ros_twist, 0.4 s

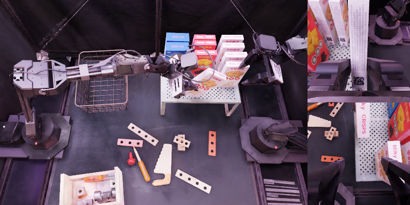R 131 -291 328, 0 65 -76, 100 1 1, 57. L 134 -142 254, 6 -83 -55, -100 -7 -1, 21. Camera -293 8 957, 44 0 -90, 2 -100 1

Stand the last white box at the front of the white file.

right_twist: {linear: {x: 0.000, y: 0.000, z: 0.000}, angular: {x: 0.00, y: 0.00, z: 0.00}}
right_gripper: {position: 0.057}
left_twist: {linear: {x: 0.005, y: -0.099, z: -0.004}, angular: {x: -0.01, y: 0.00, z: 0.00}}
left_gripper: {position: 0.000}
